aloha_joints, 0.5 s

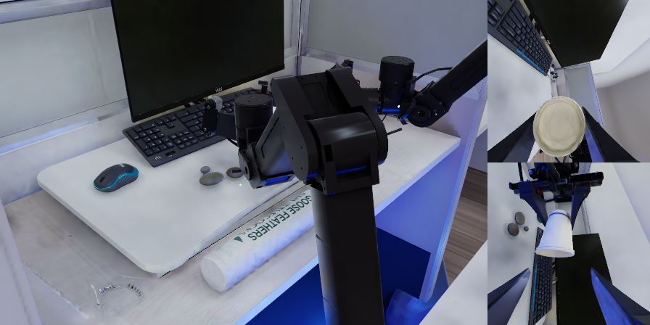R joints 13 91 39 54 -30 -84, 417 -116 162, 73 68 0, 8 -8 99, 87. L joints -28 107 63 45 21 -79, 457 -11 158, 65 -76 -3, -8 -11 99, 57. Camera -117 614 516, 62 -62 -49, -71 -70 0
[-0.481, 1.874, 1.094, 0.782, 0.361, -1.383, 0.64, 0.234, 1.586, 0.687, 0.942, -0.520, -1.462, 0.99]

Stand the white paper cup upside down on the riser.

[-0.492, 1.911, 1.329, 0.291, 0.427, -0.798, 0.62, 0.057, 1.452, 0.548, 0.830, -0.714, -0.912, 1.00]
